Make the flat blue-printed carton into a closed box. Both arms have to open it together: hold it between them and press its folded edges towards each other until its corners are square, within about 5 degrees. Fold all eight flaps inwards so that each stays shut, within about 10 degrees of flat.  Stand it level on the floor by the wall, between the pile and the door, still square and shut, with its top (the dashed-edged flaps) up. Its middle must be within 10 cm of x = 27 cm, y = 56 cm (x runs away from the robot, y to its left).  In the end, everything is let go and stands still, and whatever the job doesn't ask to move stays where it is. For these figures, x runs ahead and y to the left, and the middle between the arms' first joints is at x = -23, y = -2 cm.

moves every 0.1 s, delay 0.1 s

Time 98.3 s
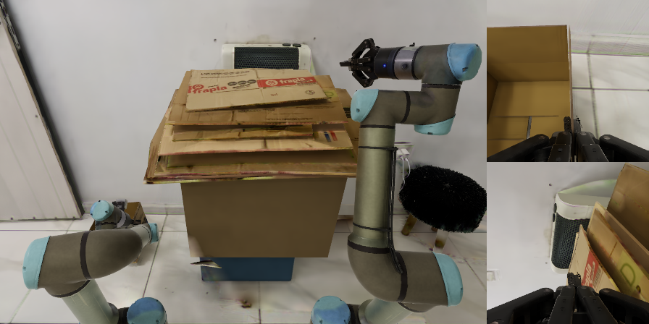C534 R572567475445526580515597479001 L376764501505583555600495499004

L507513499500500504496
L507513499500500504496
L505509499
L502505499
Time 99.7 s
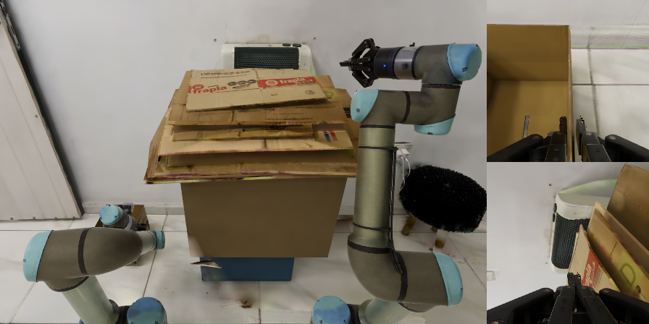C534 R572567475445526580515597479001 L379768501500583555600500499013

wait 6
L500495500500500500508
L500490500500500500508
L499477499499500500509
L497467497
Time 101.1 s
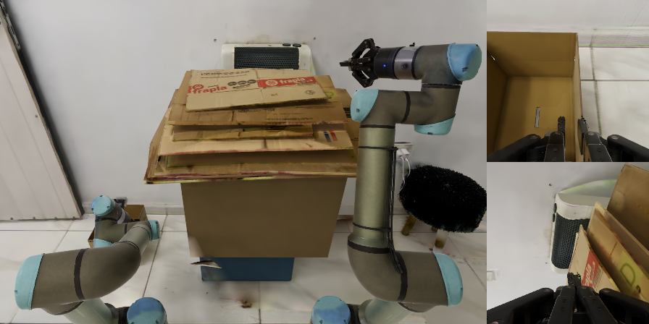C534 R572567475445526580515597479001 L374757493500587549600500499016

L462498445487500500487
L462499447488500500493
L471510459490500500491
L478520471493500500500
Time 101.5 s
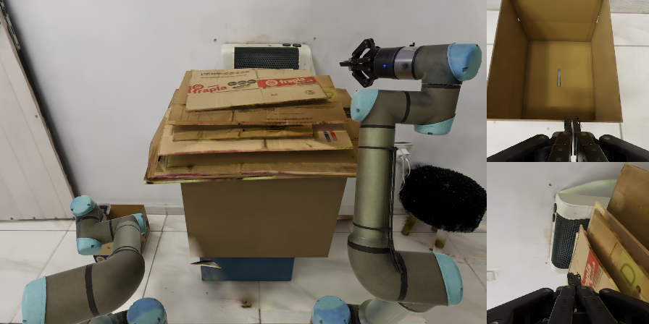C534 R572567475445526580515597479001 L360757474500594535600500500003

L490528494496500500500
L495528508
L500520527
L501510535
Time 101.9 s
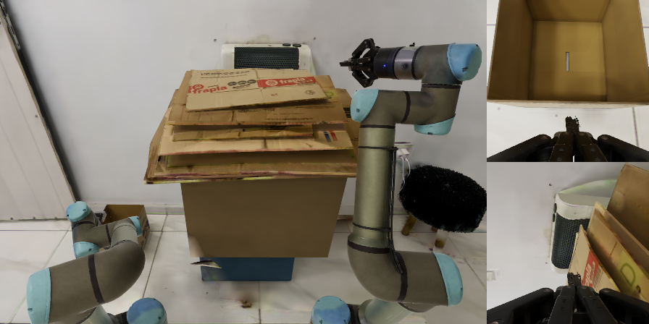C534 R572567475445526580515597479001 L356766472500595530600500500000

L500506541
L500509541
L500517537
L500520533
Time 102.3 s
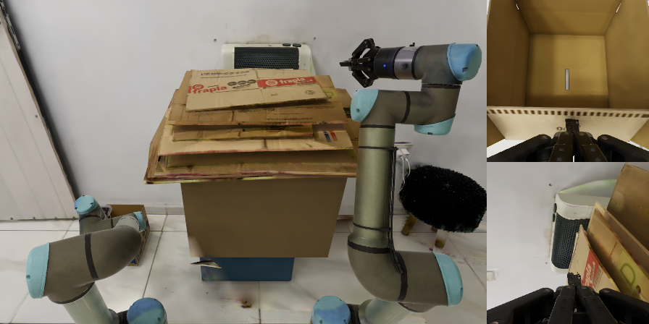C534 R572567475445526580515597479001 L356770486500595530600500500000

L500522524
L500521518
L500520512
L500520509
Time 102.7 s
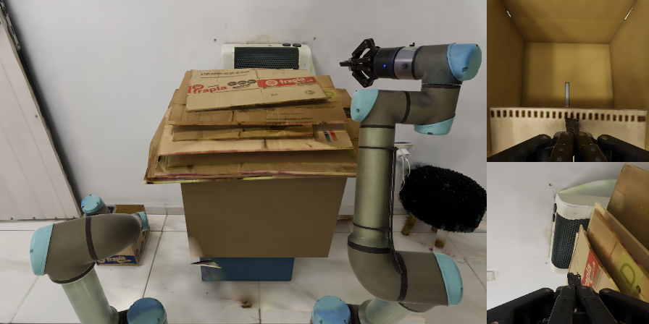C534 R572567475445526580515597479001 L356777494500595530600500500000

L500512505
L501505502
hold
hold
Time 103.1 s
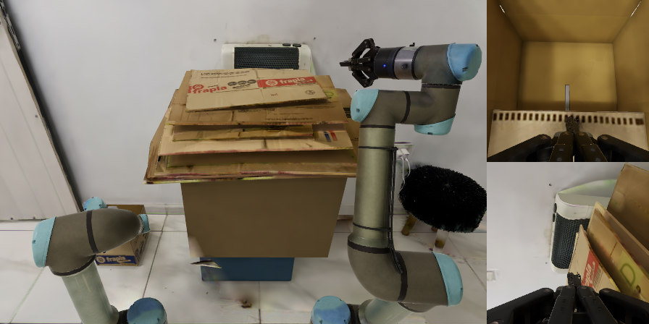C534 R572567475445526580515597479001 L357781496500595530600500500000

L500483521
L500466541
L499452558
L500454556
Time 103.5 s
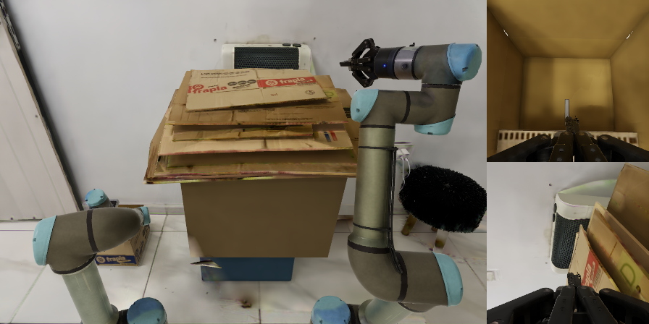C534 R572567475445526580515597479001 L357774505500595530600500500000

L500457557
L500460558
L500473560
L501483561
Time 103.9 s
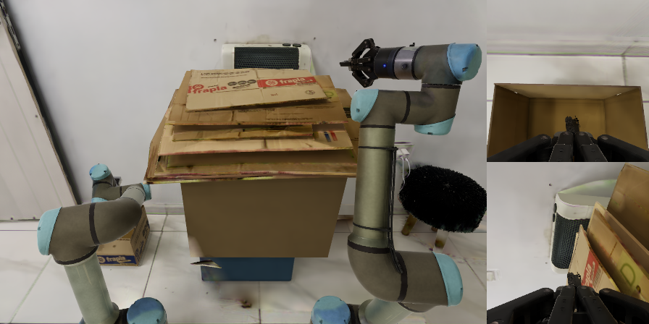C534 R572567475445526580515597479001 L356759525500595530600500500000

L501504550
L501515538
L500528514
L500530499
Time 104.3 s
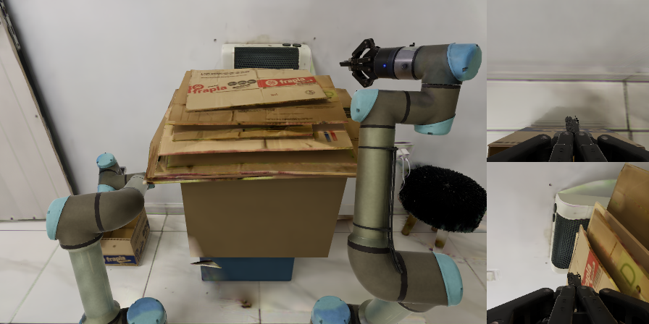C534 R572567475445526580515597479001 L357760542500595530600500500000

L500524477
L499515468
L500508461
L499510461
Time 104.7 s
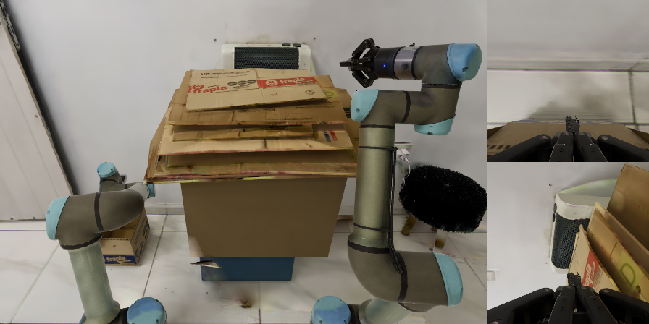C534 R572567475445526580515597479001 L357768534500595530600500500000

L500515465
L499519470
L500520479
L500519484
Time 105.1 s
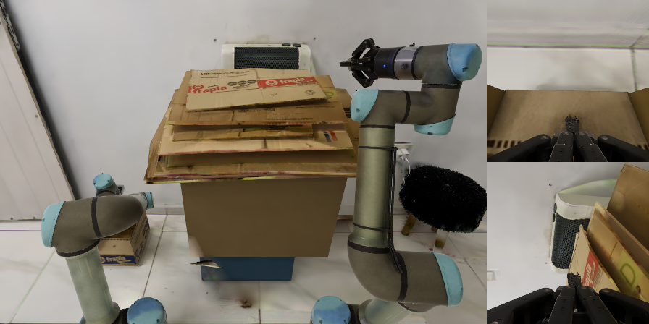C534 R572567475445526580515597479001 L356774522500595530600500500000

L500518490
L500520491
L500513495
L500506498
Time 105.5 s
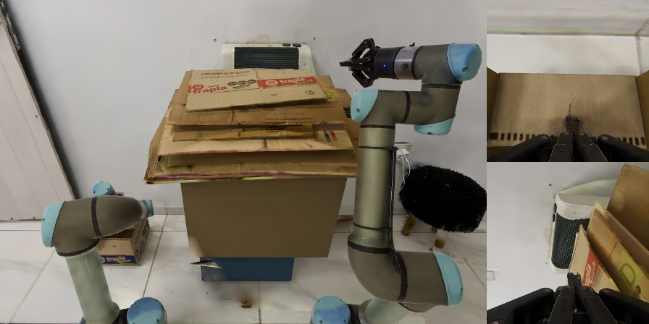C534 R572567475445526580515597479001 L356780518500595530600500500000

hold
hold
L488479492
L476459483
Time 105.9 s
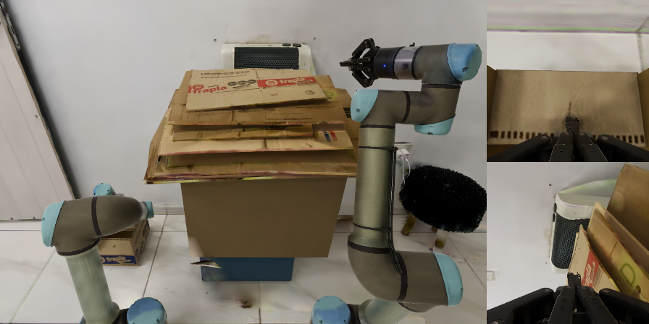C534 R572567475445526580515597479001 L356781518500595530600500500000

L478462485
L491483494
hold
hold
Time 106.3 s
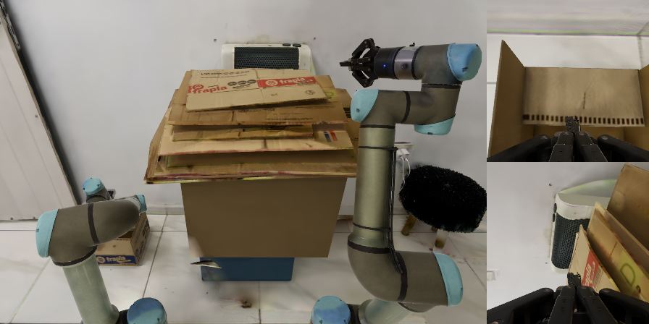C534 R572567475445526580515597479001 L350771514500595530600500500000

L488480492
L476460483
L460453481
L455463485
L449483492
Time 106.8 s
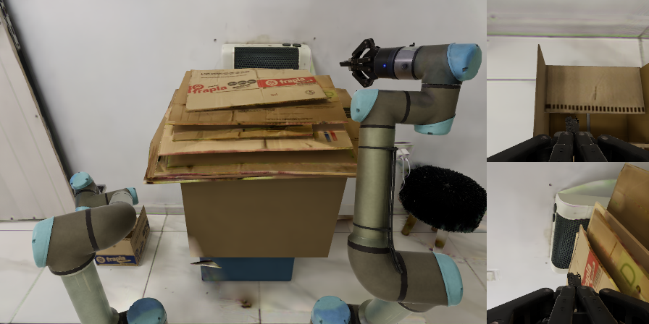C534 R572567475445526580515597479001 L341759509500595530600500500000

L448497496
L463517500
L479528500
L504529500
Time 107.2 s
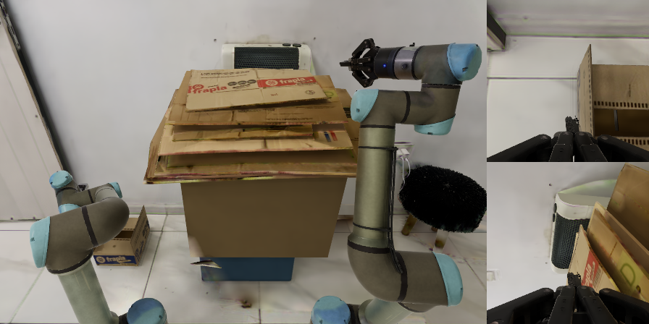C534 R572567475445526580515597479001 L325759507500595530600500500000

L517525499
L533514500
L538507500
L540506500
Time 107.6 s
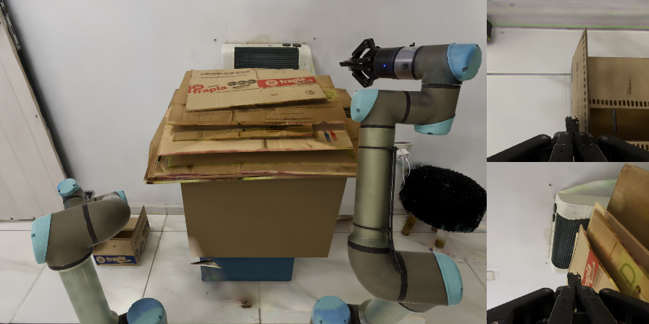C534 R572567475445526580515597479001 L332768507500595530600500500000

L538511500
L532516500
L526518500
L518519500
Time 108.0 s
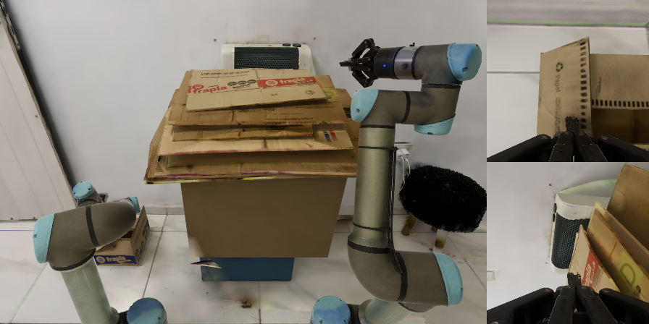C534 R572567475445526580515597479001 L345772507500595530600500500000

L514518500
L510519500
L508519500
L504513500
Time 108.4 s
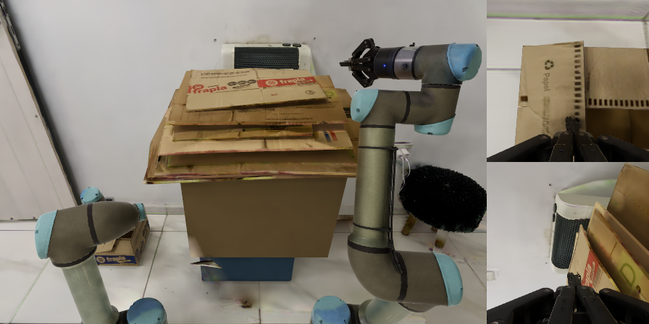C534 R572567475445526580515597479001 L350778507500595530600500500000

L502505500
hold
hold
L516481499
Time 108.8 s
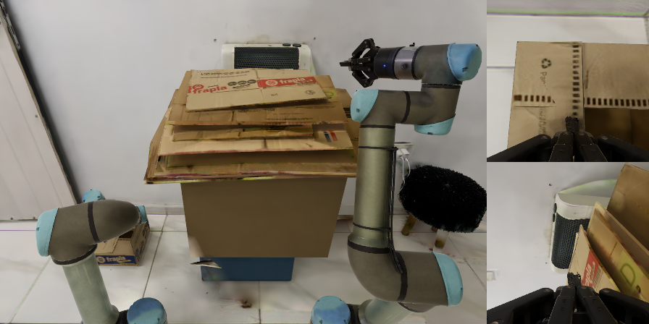C534 R572567475445526580515597479001 L351781507500595530600500500000

L532461499
L545445499
L545446499
L548454500
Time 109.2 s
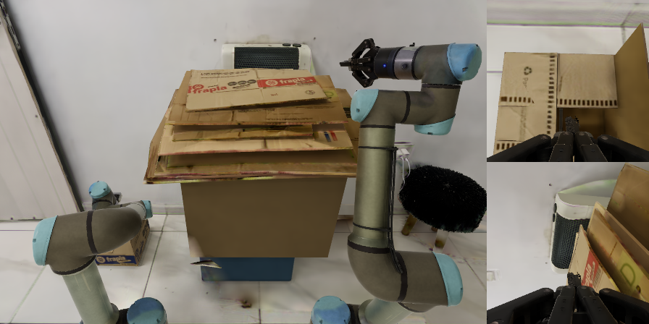C534 R572567475445526580515597479001 L362768507500595530600500500000

L552463501
L554482501
L555495500
L539515499
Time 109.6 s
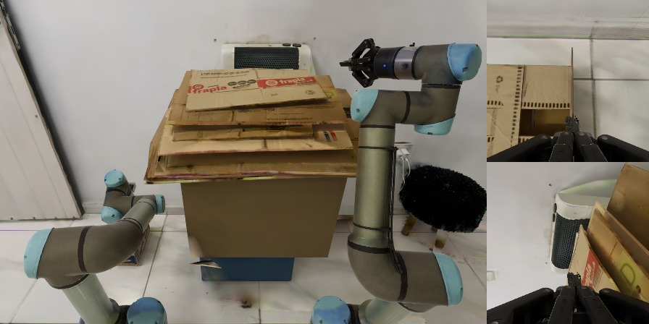C534 R572567475445526580515597479001 L380756507500595530600500500000

L524525500
L498529499
L485525500
L468515500
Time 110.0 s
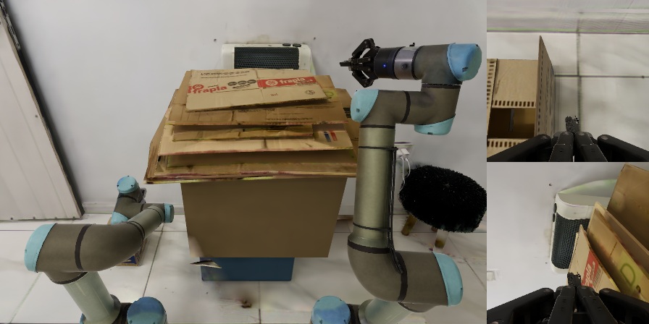C534 R572567475445526580515597479001 L387764507500595530600500500000

L462509500
L459508500
L461512500
L468517500
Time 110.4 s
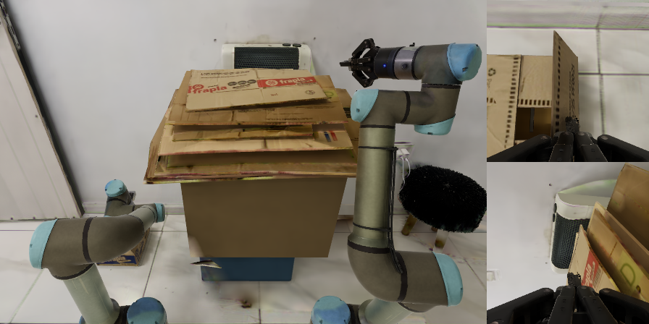C534 R572567475445526580515597479001 L374769507500595530600500500000

L473519501
L482519501
L486519501
L491518500
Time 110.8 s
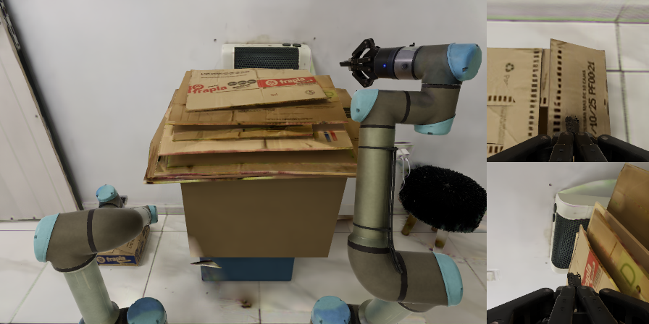C534 R572567475445526580515597479001 L365775507500595530600500500000

L491520500
L495512500
L498506500
hold
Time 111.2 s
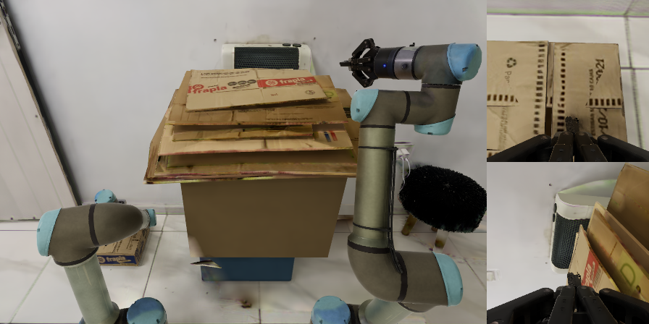C534 R572567475445526580515597479001 L362781507500595530600500500000

hold
L497481494
L493463489
L490447479502499500500
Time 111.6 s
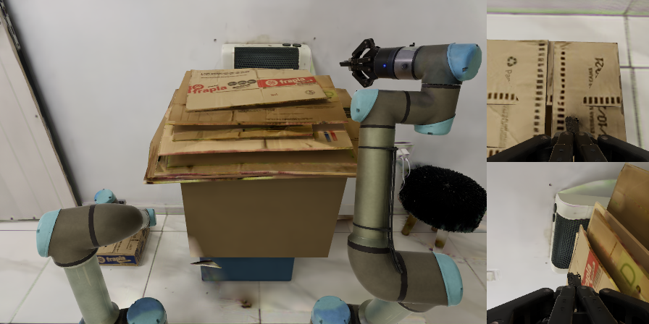C534 R572567475445526580515597479001 L362778506500595530600500500000

L491447474503499500500
L493446466504499500500
L493446463504500500500
L493445462504499500500
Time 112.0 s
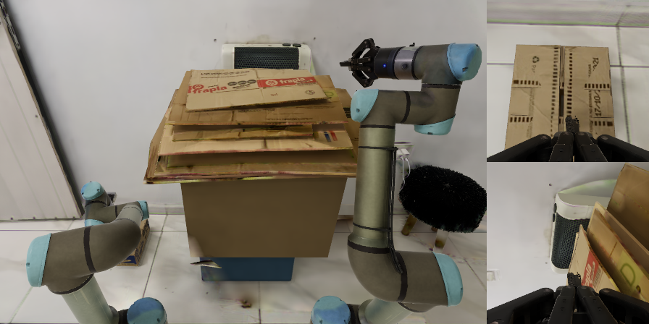C534 R572567475445526580515597479001 L359759496500594533600500501000

L493445462504499500500
L496465476
L498484490
hold
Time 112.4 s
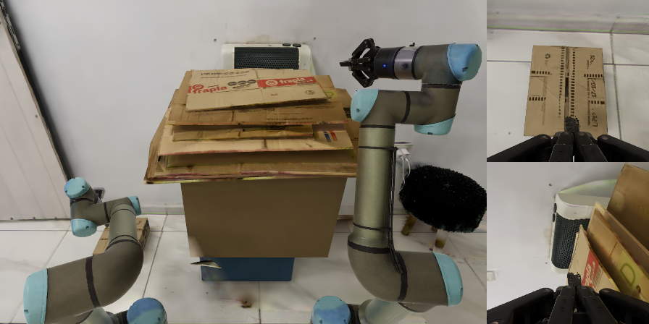C534 R572567475445526580515597479001 L357743485499593537600500502000

hold
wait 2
R500500500500500500540 L500499500500500500540
R500500500500500500540 L500499500500500500540
R500500500500500500540 L500500500500500500540
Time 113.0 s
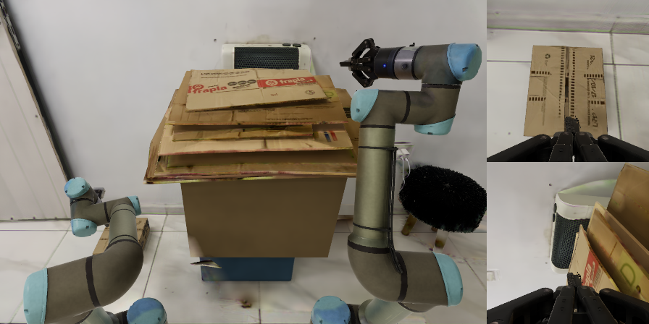C534 R572567475445526580515597479008 L357743485499593537600500502006

R500500500500500500540 L500500500500500500540
R500500500500500500540 L500500500500500500540
R500500500500500500540 L500500500500500500540
R500500500500500500538 L500500500500500500540
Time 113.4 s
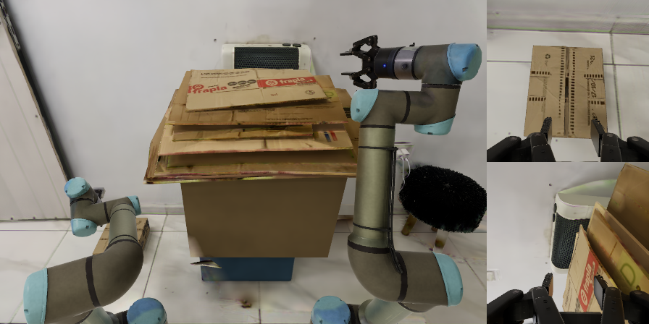C534 R572567475445526580515597479057 L357743485499593537600500502053

R500500500500500500525 L500500500500500500529
R500500500500500500513 L500500500500500500517
L500500500500500500505
hold
